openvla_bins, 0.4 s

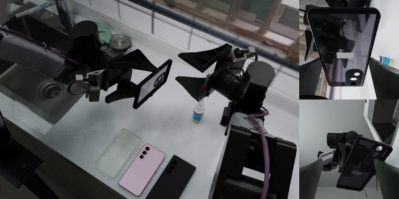R 86 -82 715, -70 -58 41, 0 57 82, 86. L 0 -43 717, 78 51 -36, -20 75 63, 77. Camera 769, 0 -57 -82

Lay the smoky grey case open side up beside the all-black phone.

124 131 133 127 128 127 255 128 128 128 145 141 120 106
